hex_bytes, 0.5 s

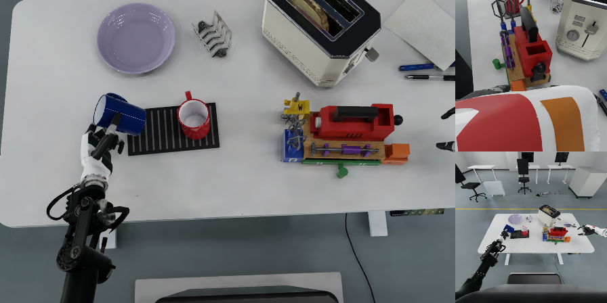R 442 910 293, -77 59 23, 28 0 96, 54, tips -52 97 198, -57 168 213, -55 106 159, -75 108 152, -96 111 146. L -253 969 347, 23 -33 91, -48 78 41, 68, tips 33 93 188, 36 190 197, 42 129 142, 58 138 132, 77 146 123. Camera 1075, 0 97 26, 100 0 0

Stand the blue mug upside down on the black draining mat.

80080080080080080062480080080080080080080080080080080080080080080075A8527EE75B4E94CB6A5800800800800800800800800800800800800800800800
